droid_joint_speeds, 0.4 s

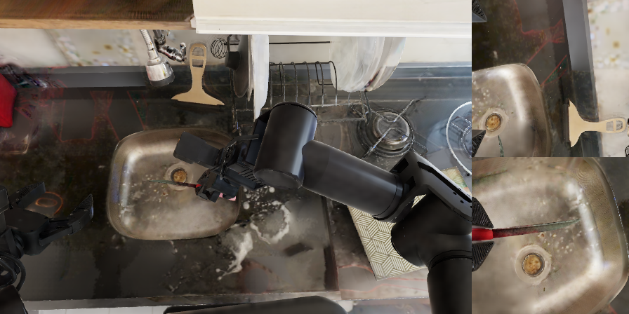R joints -58 -23 65 -107 -58 79 1, 397 64 73, 13 41 -90, 95 -32 -1, 13. L joints 20 8 29 -152 -14 70 -57, 367 330 163, 76 -24 -60, -28 -96 4, 103. Camera 144 8 845, 39 -3 -92, -2 -100 2

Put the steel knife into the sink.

[-0.06, 0.22, 0.29, 0.39, 0.13, -0.32, 0.04, 1.00, 0.00, 0.00, 0.00, 0.00, 0.00, 0.00, 0.00, 0.00]
